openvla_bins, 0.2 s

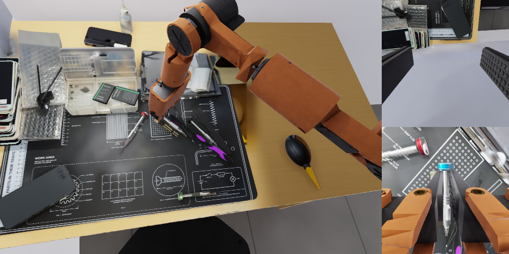R -75 -33 650, -20 28 94, 62 -71 34, 7. L -357 -35 262, -11 44 89, 11 90 -43, 73. Camera 608, 13 -41 -90

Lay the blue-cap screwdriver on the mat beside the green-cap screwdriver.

131 124 116 128 128 128 4 128 128 128 128 128 128 255
